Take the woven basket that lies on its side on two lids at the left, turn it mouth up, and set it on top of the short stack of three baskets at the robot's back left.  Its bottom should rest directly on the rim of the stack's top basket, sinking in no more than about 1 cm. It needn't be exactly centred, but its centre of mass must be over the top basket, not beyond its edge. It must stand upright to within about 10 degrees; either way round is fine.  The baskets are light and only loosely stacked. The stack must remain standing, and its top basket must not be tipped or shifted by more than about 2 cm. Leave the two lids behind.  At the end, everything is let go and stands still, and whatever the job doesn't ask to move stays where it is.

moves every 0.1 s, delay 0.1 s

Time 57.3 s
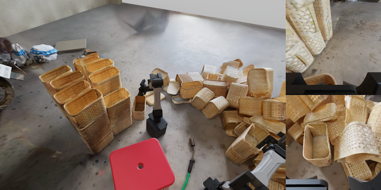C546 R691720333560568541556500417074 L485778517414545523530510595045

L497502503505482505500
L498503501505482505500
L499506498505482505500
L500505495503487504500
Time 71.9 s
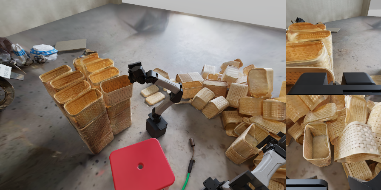C546 R691720333560568541556500417074 L468675460441525577581511558003

L499517499500499497497
L499517499499499496497
L498516499499499495497
L498516499499499494497
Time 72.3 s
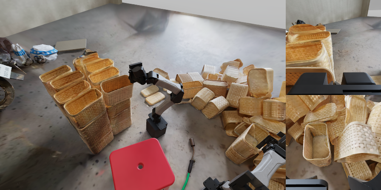C546 R691720333560568541556500417074 L468675460441524577581513558003

L498516499499499494497
L498516499499499494497
L498516499499499494497
L498516499499499494497
L500500500500500500497
L500500500
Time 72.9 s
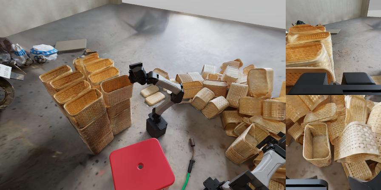C546 R691720333560568541556500417074 L469675461441523577581513557003

hold
hold
L500500500500500500533
L500500500500500500533
L500500500500500499527
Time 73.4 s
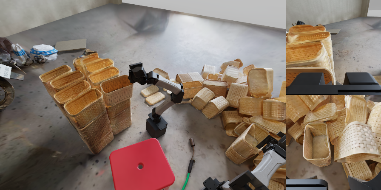C546 R691720333560568541556500417074 L468675461441523577581514557020

L501499500501500499505
L502497500
L504496500
L504496500
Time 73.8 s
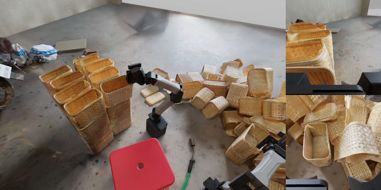C546 R691720333560568541556500417074 L467676460441524577581513557036

L504496501
L504491500
L503485500
L507475502
L510469506
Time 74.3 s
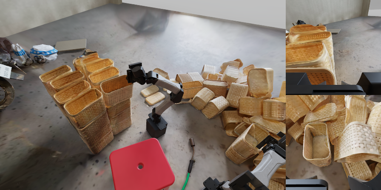C546 R691720333560568541556500417074 L468673460440523577580514558036

L521478514
L527489519500500497500
L527500518499498495500
L515502508499495495500
